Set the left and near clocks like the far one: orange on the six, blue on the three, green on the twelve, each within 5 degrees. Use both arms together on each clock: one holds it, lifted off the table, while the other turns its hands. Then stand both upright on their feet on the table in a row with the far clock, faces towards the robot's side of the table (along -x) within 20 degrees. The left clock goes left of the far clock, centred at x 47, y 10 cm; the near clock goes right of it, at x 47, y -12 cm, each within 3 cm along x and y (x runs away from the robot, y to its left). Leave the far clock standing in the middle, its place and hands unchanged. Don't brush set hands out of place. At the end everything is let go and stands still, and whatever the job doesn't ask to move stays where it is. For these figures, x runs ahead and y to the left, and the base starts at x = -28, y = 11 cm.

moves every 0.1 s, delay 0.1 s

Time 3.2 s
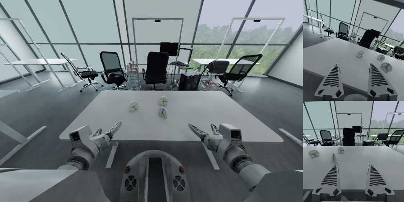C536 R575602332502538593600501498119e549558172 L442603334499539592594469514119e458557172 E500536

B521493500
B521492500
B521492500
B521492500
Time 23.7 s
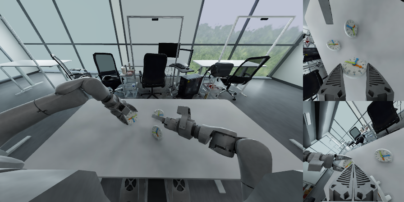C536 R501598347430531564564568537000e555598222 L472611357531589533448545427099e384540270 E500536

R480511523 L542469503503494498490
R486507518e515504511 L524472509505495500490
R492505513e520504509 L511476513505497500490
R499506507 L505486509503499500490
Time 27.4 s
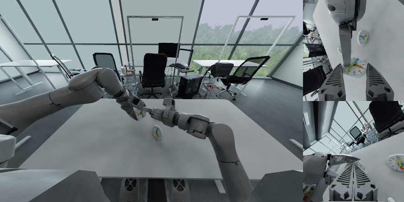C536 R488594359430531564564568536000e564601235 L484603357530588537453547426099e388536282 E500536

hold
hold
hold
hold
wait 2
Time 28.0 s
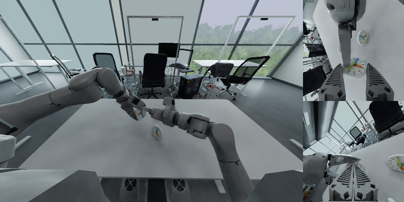C536 R487594358430531565564568536000e565601235 L484603357530588537453547426099e388536282 E500536

hold
hold
R500500500
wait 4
R499499499499500501500
hold
hold
Re505500501
Re505500501
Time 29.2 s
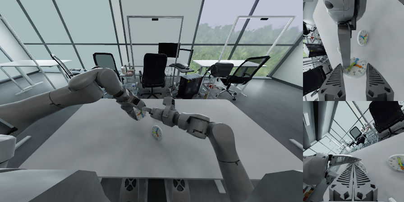C536 R487594358430531564563569535000e565601236 L484603357530588537453547426099e388536282 E500536

hold
hold
hold
R501500502
R502500503
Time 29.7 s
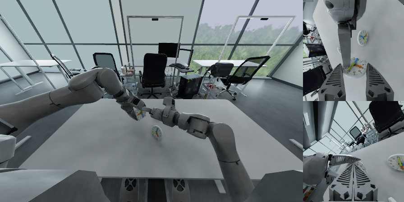C536 R487594358430531564563569535000e565601236 L484603357530588537453547426099e388536282 E500536

R504500504501501499500
R506500505
R506498503501502500500
R508498501
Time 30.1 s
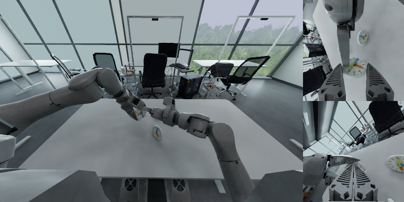C536 R488594359431531565564568535000e566601236 L484603357530588537453547426099e388536282 E500536

R509498497
R509497495
R505502491
R502508488
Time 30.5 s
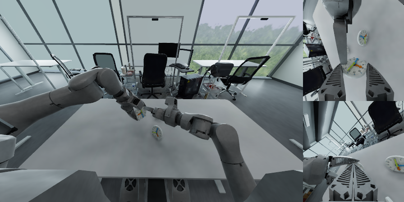C536 R490593357431530566564568535000e567600233 L484603357530588537453547426099e388536282 E500536

R498514485
R494517483499499500500
R494515484
R495512488
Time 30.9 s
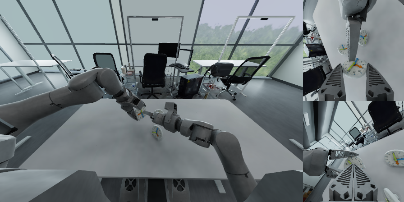C536 R489598352431531565564568535000e568599226 L484603357530588537453547426099e388536282 E500536

R496510490
R497509492500499500500
R497507493
R498507494
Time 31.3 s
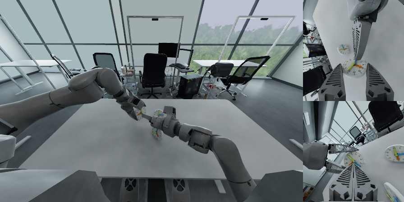C536 R487601349430531565563568536000e570598221 L484603358530588537453547426099e388536282 E500536

R498506495
R499505496
R498504498
R497505499
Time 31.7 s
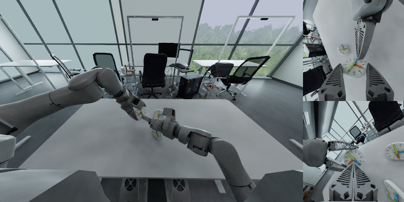C536 R486603348430531565563569536000e570598219 L484603358530588537453547426099e388536282 E500536

R497504500
R498502500
hold
hold
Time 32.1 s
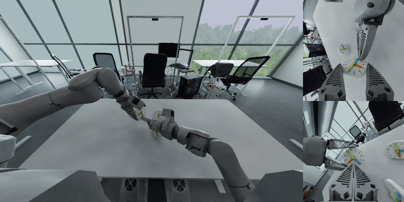C536 R485604348430531565563569536000e570598219 L484603358530588537453547426099e388536282 E500536

hold
R499501503
R497502504
R496502505
R495501505
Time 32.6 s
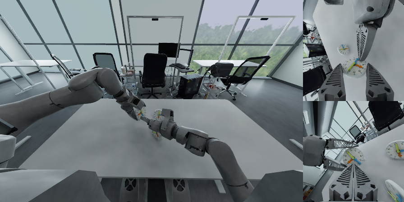C536 R484605349430531565564569536000e569598220 L484603358530588537453547426099e388536282 E500536

R497500504
R499500503
R502502503
R503502503
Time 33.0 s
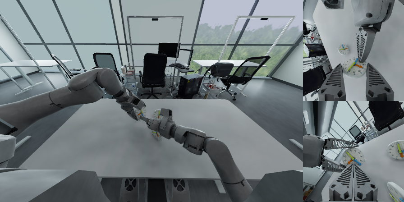C536 R483605350430531564563569536000e569598221 L484603358530588537453547426099e388536282 E500536

R505503505
R508503507
R509502508
R509500508
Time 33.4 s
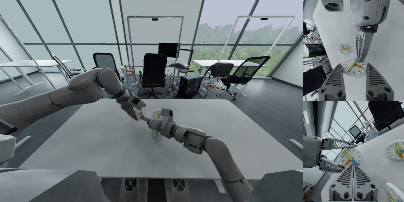C536 R485606352430531565563569536000e569599223 L484603358530588537453547426099e388536282 E500536

R509499508
R508499508
R507498508
R506498507
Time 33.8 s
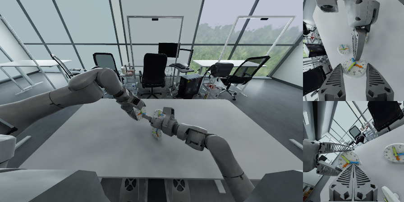C536 R488606355430531565563569536000e570599225 L484603358530588537453547426099e388536282 E500536

R505498505
R505498505
R505498505
R504497505
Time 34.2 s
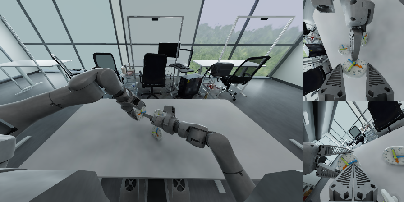C536 R489605356430531565563569536000e570600227 L484603358530588537453547426099e388536282 E500536

R504497504
R503498504
R503499503
R503499502
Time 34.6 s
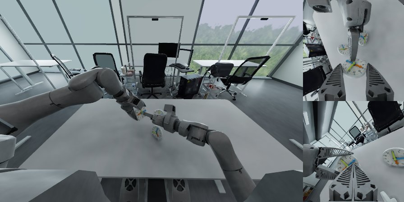C536 R489604357430531565563569536000e570600229 L484603358530588537453547426099e388536282 E500536

R503500501
R502500501
R502500501
R502500501
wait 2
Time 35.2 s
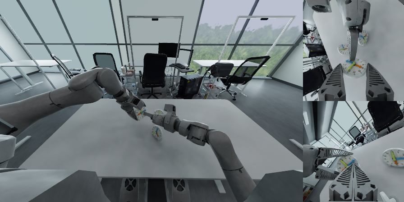C536 R490604357430531565563569536000e570600229 L484603358530588537453547426099e388536282 E500536

hold
hold
R501499501
hold
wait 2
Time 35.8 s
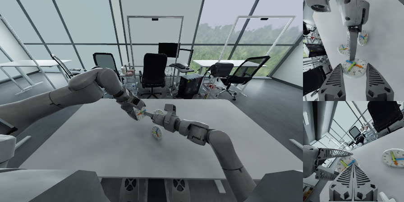C536 R490604358430531565564569536000e570600229 L484603358530588537453547426099e388536282 E500536

hold
hold
R500499501
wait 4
R501502499
R501504499
R502506499499500499500
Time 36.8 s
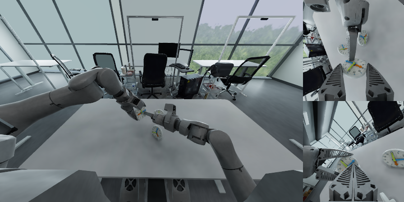C536 R490603358430531565563569536000e570600229 L484603358530588537453547426099e388536282 E500536

R502507499
R503505497499500498500
R505502496
R505499494
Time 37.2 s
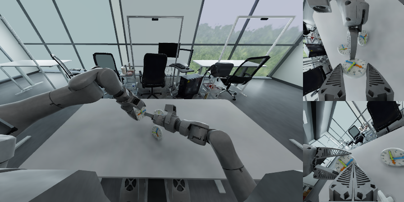C536 R492605357431533565565568535000e571600229 L484603358530588537453547426099e388536282 E500536

R506499492
R504497491
R501496491
R492489490
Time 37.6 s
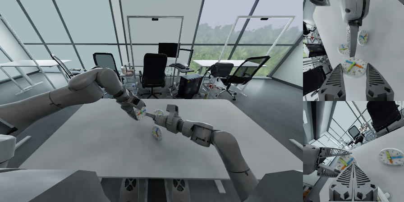C536 R493603355431533564565568535000e571599227 L484603358530588537453547426099e388536282 E500536

R484482489500500501500
R477478488
R477479489501499502500
R484486494
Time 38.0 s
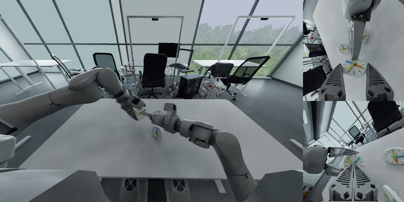C536 R486596351431532565564568535000e567600227 L484603358530588537453547426099e388536282 E500536

R491494499
R494498501
R495499501
R497500500
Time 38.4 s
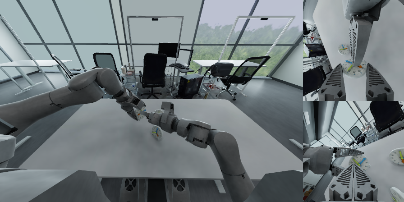C536 R484595351430531564564568536000e565600227 L484603358530588537453547426099e388536282 E500536

hold
hold
hold
hold
hold
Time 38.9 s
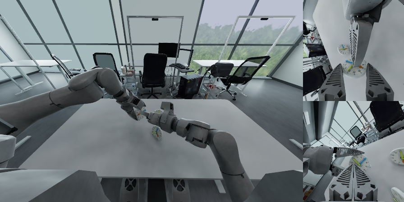C536 R484595351430531564564568536000e565600227 L484603358530588537453547426099e388536282 E500536

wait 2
R499499502
R498498503
R496499503
R495500501
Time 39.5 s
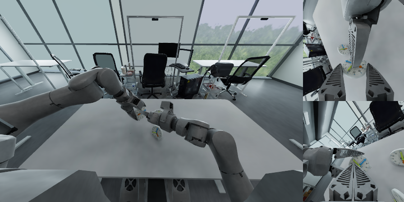C536 R483594352430531565564569535000e564600228 L484603358530588537453547426099e388536282 E500536

R497501502
R497502503
R497501503
R497500503
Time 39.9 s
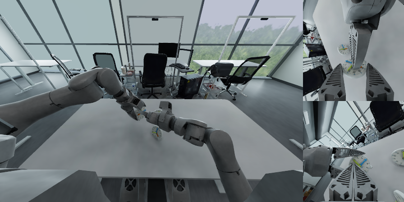C536 R482595353430532564564568535000e564600229 L484603358530588537453547426099e388536282 E500536

R498500502
hold
R498500499
R498501498
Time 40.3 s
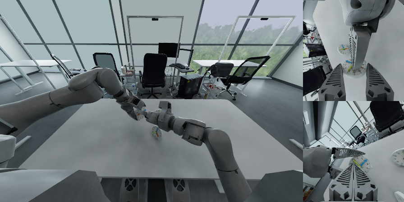C536 R481595353430531565564568535000e564600229 L484603358530588537453547426099e388536282 E500536

R499504496
R499507495
R499508495
R500509495
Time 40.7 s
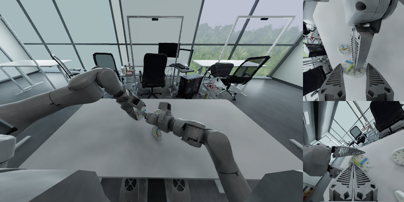C536 R481597352430531565564568536000e564600227 L484603358530588537453547426099e388536282 E500536

R501510496
R502510496
R502510497
R503510497
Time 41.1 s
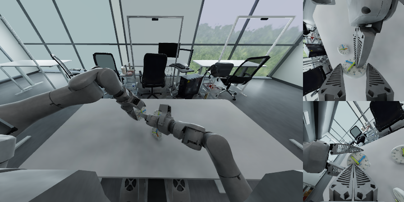C536 R482600351430531565564568536000e566599225 L484603358530588537453547426099e388536282 E500536

R503510498
R504509499
R504507500
R504506501
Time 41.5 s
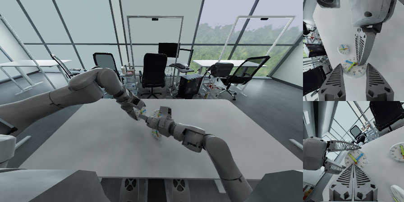C536 R482603351430531564563569536000e568599223 L484603358530588537453547426099e388536282 E500536

R505506502
R505505502
R506505502
R507506503
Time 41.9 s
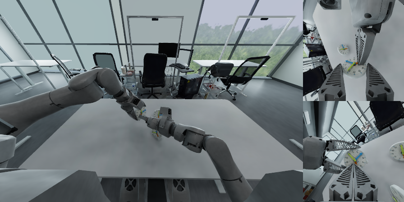C536 R483604351430531564563569536000e568599223 L484603358530588537453547426099e388536282 E500536

R506505502
R505504502
R504503501
R503502501
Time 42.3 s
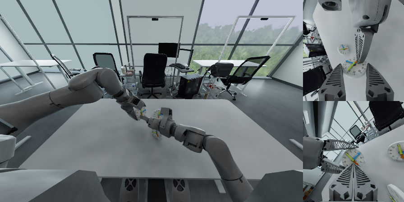C536 R484605351430531564563569536000e569599223 L484603358530588537453547426099e388536282 E500536

R503501501
R503501501
R502501501
hold
hold
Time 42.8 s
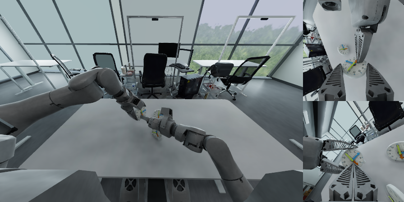C536 R484605351430531564563569536000e569599223 L484603358530588537453547426098e388536282 E500536

R500500499
R499500498500499500500
R497500496500498501500
R496500495
R498500495
R499499495499499500500
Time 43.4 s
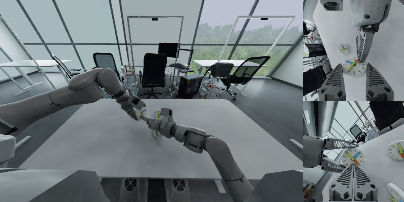C536 R484606350429531563563569537000e570599223 L484603358530588537453547426098e388536282 E500536

R501497494
R504497495
R505497494
R505497493
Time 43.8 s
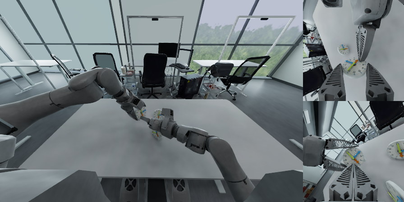C536 R485604348429531563562569536000e571598221 L484603358530588537453547426098e388536282 E500536

R505497491
R505497491
R504497492
R502498494
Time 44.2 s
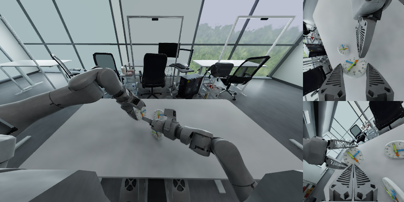C536 R488603346429531563563569536000e572598219 L484603358530588537453547426098e388536282 E500536

R501498495
R502497495
R502497494
R502498494
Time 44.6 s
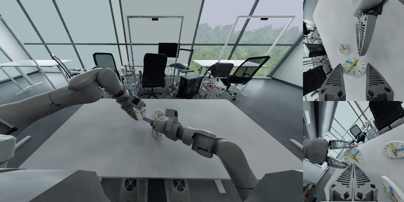C536 R489603345429531563563569536000e573597218 L484603358530588537453547426098e388536282 E500536

R502498494
R501498495
R499498497
R499499498
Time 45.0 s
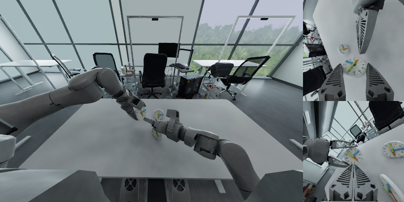C536 R490602344429531563562569536000e574596216 L484603358530588537453547426098e388536282 E500536

R499499499
R499499499
R499499498
R499499499
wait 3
R505497496
R511494493
R518491487502499498514 L501501502500503500490e497486499
R523489482503498496510 L501503505500505499490e496482498
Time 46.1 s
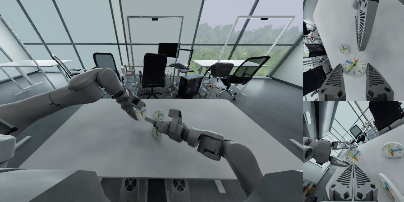C536 R495599341429531563563568538003e578595216 L485604357531588536451547426098e387535282 E500536

R519494482505493491518 L498502515501509500490
R515499486508488486511 L500508516501514500490
R512500491511484482517 L503510517500517500490
R510501494513481479513 L503512517500518500490
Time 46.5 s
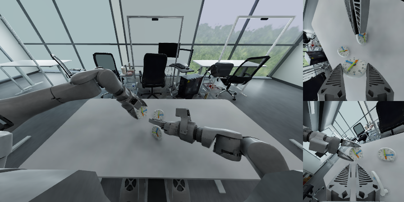C536 R502598335426538556567552553025e591592220 L485607363537588531439548437098e388532284 E500536

R510502497513481478518 L505510519500519499490e509496518
R512502499514482479513 L506510518500519499490e512495523
R513501499514482479519e555462543 L504503524502519499490
R512502497513481479514e554454544 L506506522501519499490
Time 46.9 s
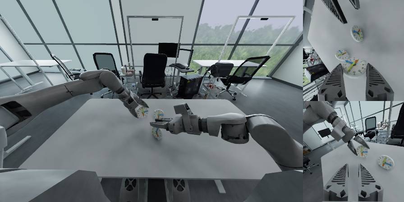C536 R506599333426551544560521577049e609584238 L486612370544588519424548455098e392532292 E500536

R512503497513481478518 L506509520501518499490
R513503499514482478513 L505509519501517500490e527492534
R513502499514481479518 L505509516501513500490e525488529
R512500499514481479514e522453535 L504503518502509499490
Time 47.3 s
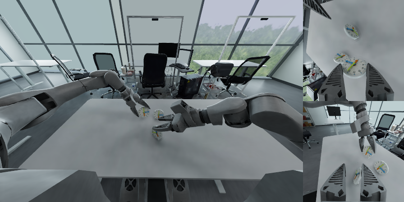C536 R511601331433566534538491592072e624567253 L488618376548587508416548474098e401532302 E500536

R513499500514482479519 L504508511501505500490
R514496503515482479513 L503512505
R514495504516482479518 L503513503
R513492506516481480513 L502515502e505498504
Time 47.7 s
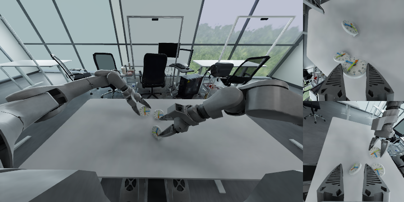C536 R516604328446579529505468595096e629553266 L490621380548587507416549478098e406531307 E500536

R511492505515481481519 L502515501e504498504
R510491505515482481514e493488529 L500508506
R507493503514482482512 L500509503
R505495503514483482507 L500510500
